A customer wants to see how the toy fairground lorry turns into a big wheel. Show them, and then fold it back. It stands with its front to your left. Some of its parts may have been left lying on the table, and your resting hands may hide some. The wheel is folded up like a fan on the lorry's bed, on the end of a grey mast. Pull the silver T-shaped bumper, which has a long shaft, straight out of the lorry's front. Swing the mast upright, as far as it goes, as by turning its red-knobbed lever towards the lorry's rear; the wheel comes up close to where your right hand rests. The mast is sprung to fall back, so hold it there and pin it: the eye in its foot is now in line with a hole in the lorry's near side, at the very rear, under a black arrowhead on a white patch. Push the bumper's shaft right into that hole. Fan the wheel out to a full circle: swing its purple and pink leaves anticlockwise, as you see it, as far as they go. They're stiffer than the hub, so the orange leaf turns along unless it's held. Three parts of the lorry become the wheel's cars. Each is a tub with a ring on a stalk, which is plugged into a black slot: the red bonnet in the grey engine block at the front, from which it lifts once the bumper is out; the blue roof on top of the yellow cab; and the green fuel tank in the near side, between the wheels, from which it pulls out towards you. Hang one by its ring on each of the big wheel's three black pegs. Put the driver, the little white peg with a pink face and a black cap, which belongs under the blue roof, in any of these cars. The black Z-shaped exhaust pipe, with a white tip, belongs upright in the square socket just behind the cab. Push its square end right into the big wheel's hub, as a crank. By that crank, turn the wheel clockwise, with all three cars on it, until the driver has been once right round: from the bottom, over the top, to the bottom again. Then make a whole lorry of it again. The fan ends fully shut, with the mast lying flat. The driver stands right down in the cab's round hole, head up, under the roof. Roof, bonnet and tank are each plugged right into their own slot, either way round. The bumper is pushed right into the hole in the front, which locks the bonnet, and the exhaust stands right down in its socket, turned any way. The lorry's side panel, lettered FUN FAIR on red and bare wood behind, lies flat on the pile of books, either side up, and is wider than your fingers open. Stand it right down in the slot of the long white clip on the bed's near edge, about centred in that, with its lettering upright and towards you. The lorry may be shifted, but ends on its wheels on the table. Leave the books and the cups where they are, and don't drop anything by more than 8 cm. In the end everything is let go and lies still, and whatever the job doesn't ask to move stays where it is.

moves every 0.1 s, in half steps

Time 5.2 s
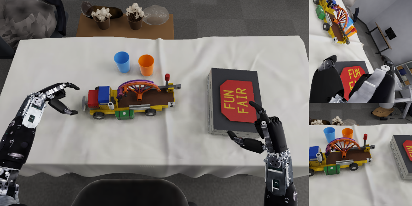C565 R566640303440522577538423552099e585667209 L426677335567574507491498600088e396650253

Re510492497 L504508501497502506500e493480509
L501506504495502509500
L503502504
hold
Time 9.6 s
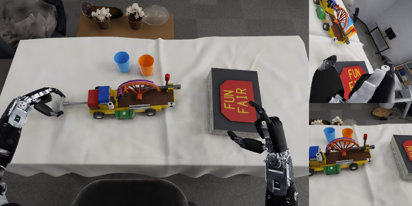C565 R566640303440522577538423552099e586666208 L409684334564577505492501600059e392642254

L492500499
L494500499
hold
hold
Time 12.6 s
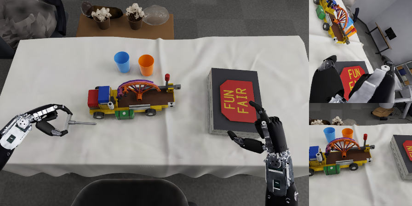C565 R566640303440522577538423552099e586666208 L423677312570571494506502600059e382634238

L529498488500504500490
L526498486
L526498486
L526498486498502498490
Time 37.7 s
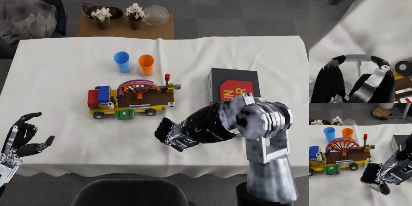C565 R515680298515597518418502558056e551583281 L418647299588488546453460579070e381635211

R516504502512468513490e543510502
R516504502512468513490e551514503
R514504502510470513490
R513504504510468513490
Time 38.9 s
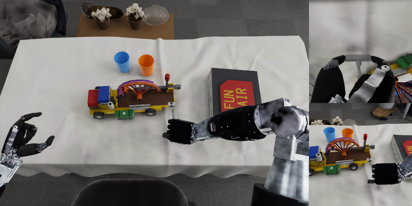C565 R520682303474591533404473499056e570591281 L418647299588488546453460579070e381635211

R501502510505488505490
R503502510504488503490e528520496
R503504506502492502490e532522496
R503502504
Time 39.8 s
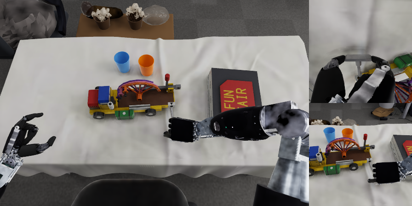C565 R520682304469589533405470492056e574594281 L420649299589490545455457578070e381636211

R503502504502504500490 L518520502512504513500
R503502504 L518522502512504515500
Re518514496 L510512501507502507500
Re520516495 L510510503507500507496
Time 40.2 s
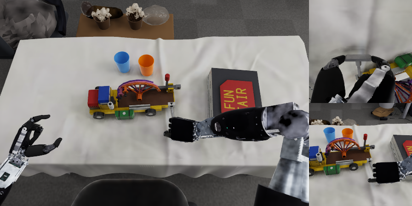C565 R520682305470589535405470493056e575595280 L423652299590494542461448576070e382640212

L516516502510502515500
L521518503510502517500
L519514504510502515500
R500502502 L519512504510502515500
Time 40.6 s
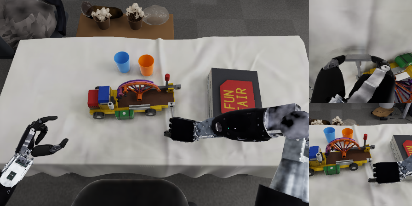C565 R520682305470589535405470494056e576596280 L427656299591502541469438572070e384643213

R499504504 L521514503513502518500
R497504506 L523514503513502518500
R496504503 L517510504508502513500
R501502504e510510499 L519508504508502515495
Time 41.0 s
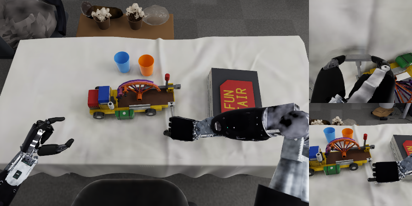C565 R520683306470589535405470493056e576596280 L431658299591511539479429568069e385646215

R504500503e514510496 L523510505513502518495
R506500503 L527510504515502518500e511522507
R506500503 L519506504508500513500
R503496504 L519504504508500513500
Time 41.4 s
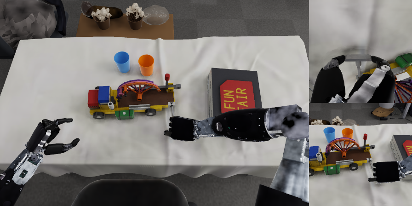C565 R521683306469589534405470493056e578597280 L435661300590519540489422562067e386649216

R501494506 L523506505513502518500
R501492506 L527508506515502520500
R501494506 L519504504508500513500
R497496504 L519502504508502511495
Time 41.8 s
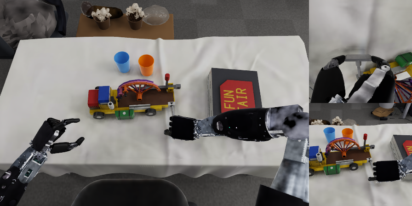C565 R521682306470589534405470493056e578597280 L439662301587527541500417556065e387651217

R495498505 L523506505513502518495
R493500505 L527504506513500522500
R494500503 L519500504508500513500
R496502503 L519502504508502511500
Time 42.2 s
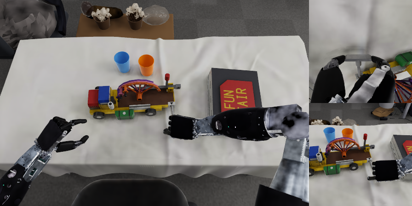C565 R520682307470589535405470494056e577597280 L444663302583535543511414550061e387652219

R498506502 L523506507513502518500
R498508502 L529504508515502522500
R500506500 L519500506508500513500
R504504501 L519500504508500511495
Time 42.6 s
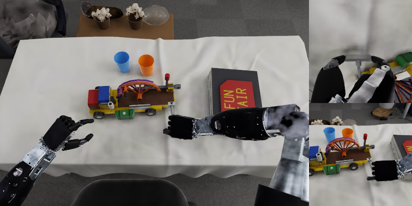C565 R520683307470589535405470493056e577598280 L448664303579542546522412543060e388653222

R506502503 L523504507511500519495
R508502503 L529502508513500522500
R508502501 L517498506508500513500
R506498503 L517498504508502511500
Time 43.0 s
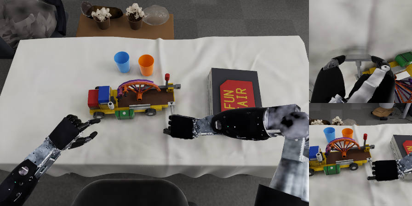C565 R520683307469589534405469493056e577598280 L452665304573548549533413537056e388653225

R506496503 L523504507511500519500
R504494503 L529502508513500522500
R504496503 L519498506510502513500
R503498506 L517498506510502513495
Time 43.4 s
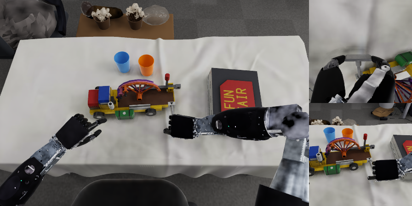C565 R520682307469589534405470493056e577597280 L457666306566553552544416530054e389654228

R499500506 L523502509511500519495
R497502506 L530500510513500520500
R499502504 L519498506508500513500
R499500506 L517498506508500513500
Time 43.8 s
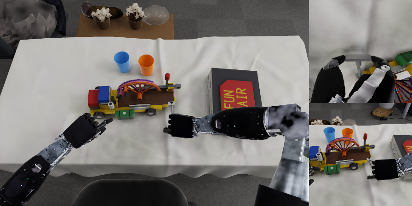C565 R520682308470589535405470493056e577597280 L461666307559558556555420525051e390655232

R501502510 L522500511511500519500
R502502512 L530498512513500520500
R501502508 L519498508508500513500
R501502504 L517498506508500513495
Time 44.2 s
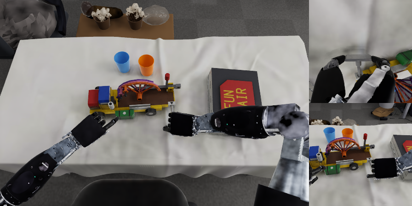C565 R520682310469589535405470493056e576598281 L465667309551561561564426520049e392655237

L522500511511500521495
L528498512513500522500
L517498508508500511500
L517500510508500511500
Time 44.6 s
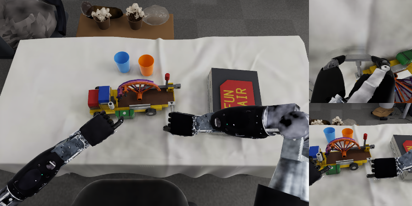C565 R520682310469589535405470493056e576598281 L469667311543563565573434515045e394656241

L522502513511500521500
L526500515511500523500
L515498510508500513500
L517498510508500513500
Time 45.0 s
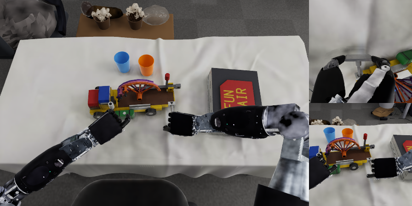C565 R520682310469589535405470493056e576598281 L473667313534563569581443512045e397656247

L520502515511500521500
L526500517511500523500
L515500510506500513500
L516500512508500513500
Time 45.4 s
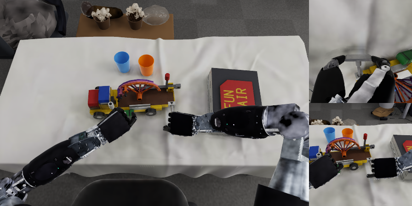C565 R520682310469589535405470493056e576598281 L477668316525563574588454509045e400656252

L519504518511498521500
L525502519511500521500
L516500512506500513500
L514500512506500513500
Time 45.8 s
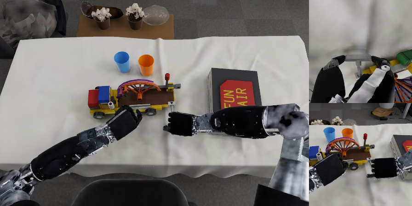C565 R520682310469589535405470493056e576598281 L480668319517561577593465507045e404656257

L517504518509500519500
L521504521509500521500
L517502518506500515500
L512502516506500513500
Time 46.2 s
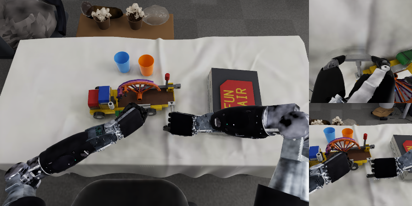C565 R520682310469589535405470493056e576598281 L483669323509559580597477506045e408655262

L510504517506498515500
L510504517506498515500
L510504517506500513500
L508504515506500511500
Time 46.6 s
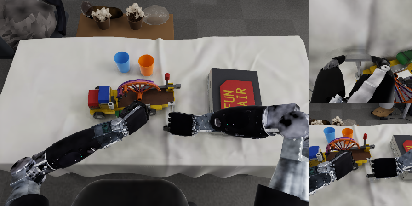C565 R520682310469589535405470493056e576598281 L485670326502556583599487506045e412654266

L508502513505500509500
L505500507
L503502508501500504500
L501504510501498506500
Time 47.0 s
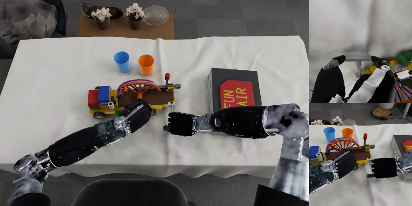C565 R520682310470589535405470493056e576598281 L486671328500555584599491506045e413654267

L502504512503498506500
L503502510503500506500
L503502508501500506500
L503502510501500506500
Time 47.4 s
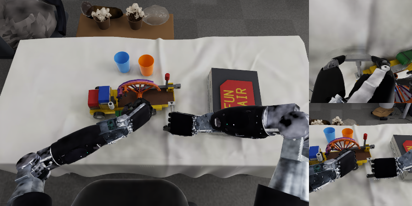C565 R520682310470589535405470494056e576598281 L487672330497554584600495507045e415653268

L501504510
L501504510503500504500
L501504508503500506500
L503502508503500506500
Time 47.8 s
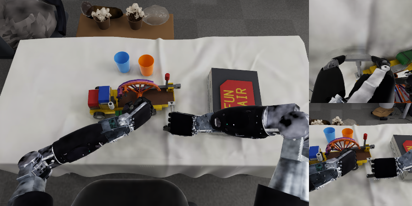C565 R520682310470589535405470494056e576598281 L487672331495553585600498507045e416653269

L503502510503500506500
L501502510
L501502508501500506500
L503502506
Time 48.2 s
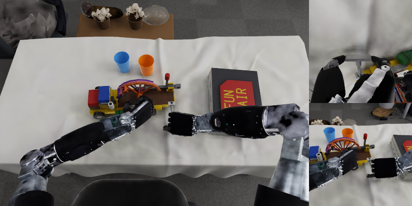C565 R520682310470589535405470494056e576598281 L487673333493552585600501507045e417653270

hold
hold
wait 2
L497506510500498500500
L497512521
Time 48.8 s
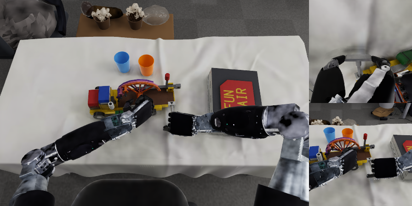C565 R520682310470589535405470494056e576598281 L487674334493552585600502508045e418653271

L498510516
L500508516
L499512522
L498510518
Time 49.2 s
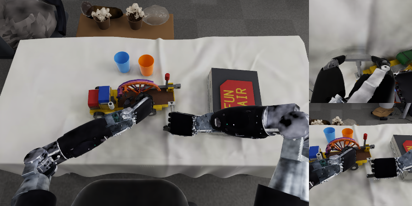C565 R520682310470589535405470494056e576598281 L487676338492552585600502508045e420653272

L499504506502498500460
L502500500502500498460
L502500500500500498487
L500500500500500500486
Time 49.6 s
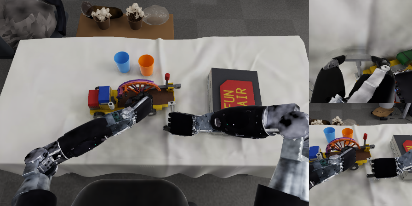C565 R520682310470589535405470494056e576598281 L487677339492551585600501508019e420652272

L502500500500500500486
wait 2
L502488500
L504476499
L504468499
L504466501
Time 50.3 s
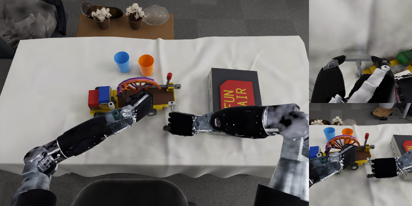C565 R520683310470589535405470494056e576598281 L487673339492552585600502509019e420651273

L504476501
L506478501
L508472501
L512466500
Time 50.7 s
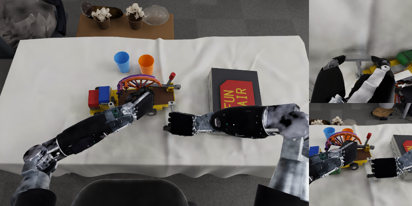C565 R520683310470589535405470494056e576598281 L488668339491552585600502509019e421650274

L512468502
L512472500
L514472500
L516472502
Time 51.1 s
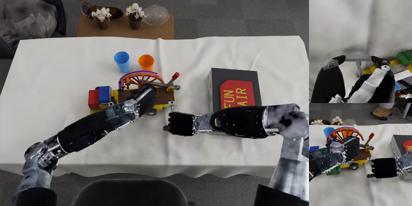C565 R520683310470589535405470494056e576598281 L490663339491552585600502509019e422648275

L518470502
L518472502
L516476502
L518478502
